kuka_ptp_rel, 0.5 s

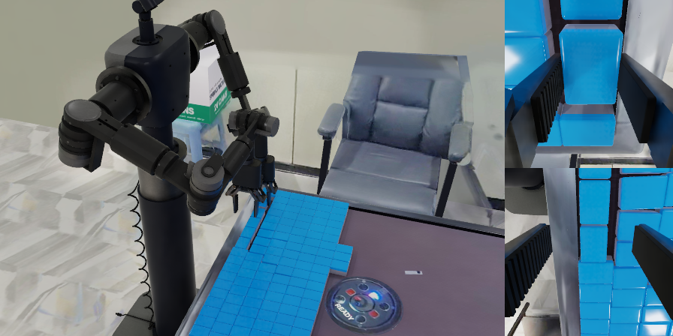R joints -19 83 14 -93 72 102 -10, 350 -103 122, -1 0 -100, 100 4 -1, 58. L joints -117 -103 163 -97 -23 122 5, 345 76 37, 1 12 -99, -100 -4 -1, 36. Camera 872 -1473 1293, -28 78 -56, 94 34 0

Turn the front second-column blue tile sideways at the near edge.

R: GRIP(59.9)
L: PTP_REL {A1 2.41, A2 -1.35, A3 -1.69, A4 1.36, A5 4.10, A6 0.34, A7 3.16}
L: GRIP(32.0)
